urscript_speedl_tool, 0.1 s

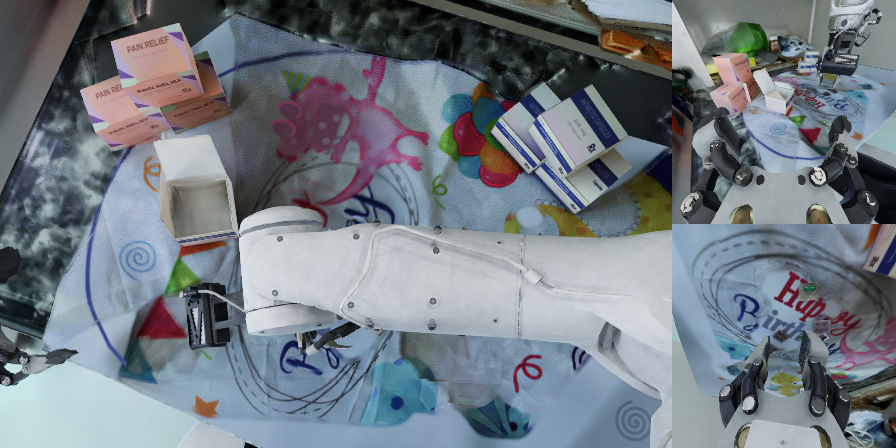R -38 858 82, 0 100 0, -14 0 99, 41. L -319 797 76, 82 -6 56, 56 0 -83, 120. Camera 921, 0 98 20, 100 0 0

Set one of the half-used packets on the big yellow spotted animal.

speedl(in_tool([0.111, 0.068, 0.074, 0.05, 0.04, -0.17]), a=5) # right
rq_move(166) # right
speedl(in_tool([0.000, 0.000, 0.000, 0.00, 0.00, 0.00]), a=5) # left
rq_move(0) # left
